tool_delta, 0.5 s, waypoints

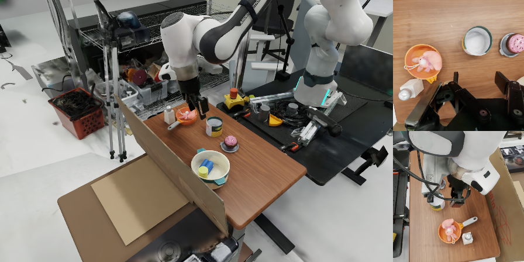R 4 539 723, 21 98 7, 56 -6 -82, 67. Camera 655, 0 66 75, 100 0 0

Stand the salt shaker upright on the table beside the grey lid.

R464366479508477483499
